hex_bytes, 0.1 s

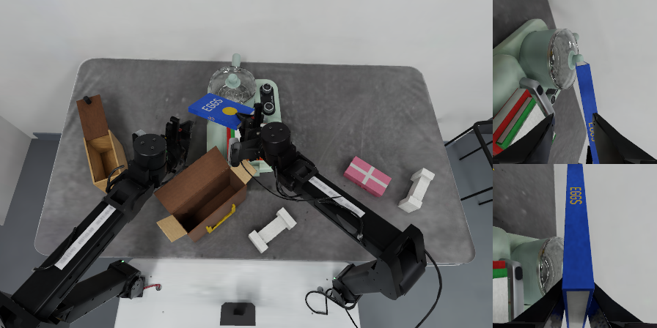R 8 666 411, -50 34 79, 5 -90 43, 15. L -121 657 370, 31 39 86, 21 -92 34, 28. Camera 941, 4 92 39, 100 -4 0

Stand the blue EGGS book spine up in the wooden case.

8777678597CB7DE82EFFF7FE806805800800800A9A
